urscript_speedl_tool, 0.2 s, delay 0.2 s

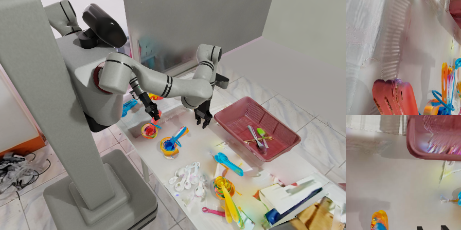R 129 831 719, -4 98 -20, 65 -13 -75, 28. L -78 895 811, 51 62 -59, 49 -78 -39, 11. Camera 966, 0 73 68, 100 0 0

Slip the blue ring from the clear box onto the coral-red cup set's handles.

speedl(in_tool([0.000, 0.000, 0.000, 0.00, 0.00, 0.00]), a=5) # right
rq_move(139) # right
speedl(in_tool([-0.001, 0.022, -0.211, 0.03, 0.02, -0.03]), a=5) # left
rq_move(142) # left
